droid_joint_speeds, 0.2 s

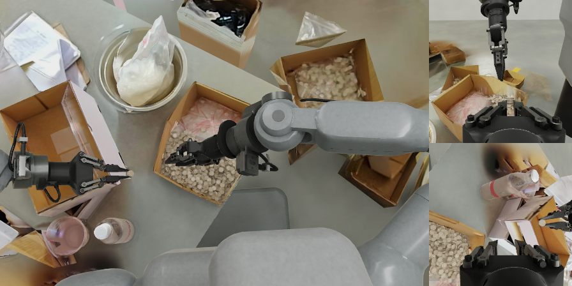R joints 49 46 -83 126 12 10 -33, 281 115 256, -8 70 -71, 9 71 70, 32. L joints 48 26 10 -118 -69 -24 61, 258 220 271, 1 -88 -47, -100 -1 1, 13. Camera 120 30 1228, 20 -1 -98, -6 -100 0

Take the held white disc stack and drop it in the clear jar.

[0.11, 0.22, -0.10, 0.02, 0.33, -0.55, -0.36, 0.65, -0.32, 0.95, 0.55, -0.28, -0.04, 0.00, -0.14, 1.00]
